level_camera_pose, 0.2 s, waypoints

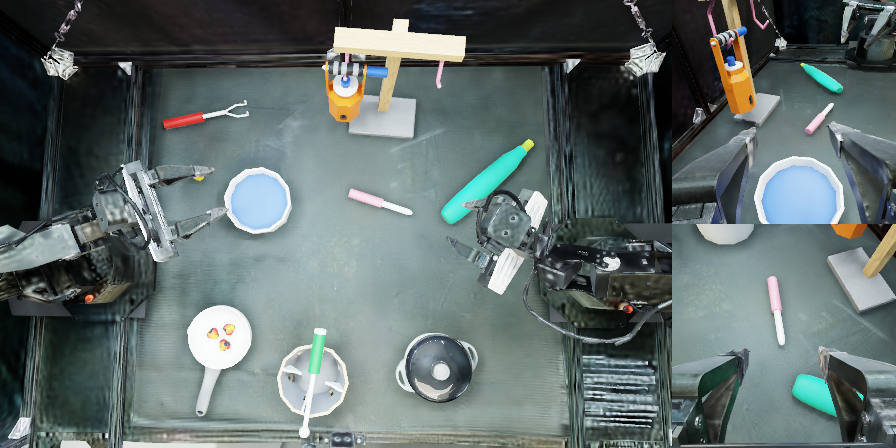R 181 683 79, -63 67 38, 46 -7 89, 52. L -203 642 124, 93 13 35, 35 3 -94, 55. Camera 843, -3 99 11, 100 3 0
R545671270437567538546493589052 L449661281593513535535503406055

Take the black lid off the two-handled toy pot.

R541670261437571531537493593052 L449660288591512539538514409054
